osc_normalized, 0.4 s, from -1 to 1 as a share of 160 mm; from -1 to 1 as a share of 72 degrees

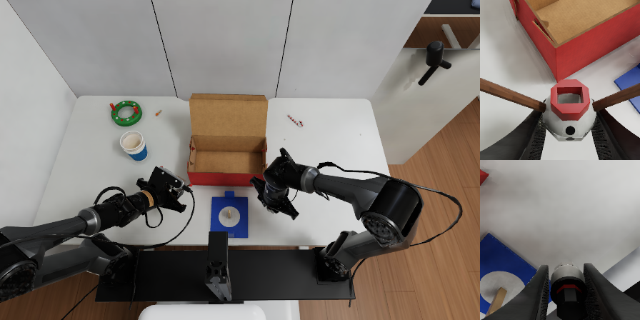R 148 -132 100, -4 -1 -100, -70 -71 3, 25. L 202 158 113, 55 -39 -74, -54 -84 4, 34. Camera -143 -25 933, 48 -2 -88, -1 -100 1

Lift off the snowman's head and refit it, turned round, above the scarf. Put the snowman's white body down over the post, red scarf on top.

[0.000, 0.000, 0.000, 0.000, 0.000, 0.000, 0.62, -0.168, -0.445, -0.057, -0.035, -0.101, -0.399, 0.39]
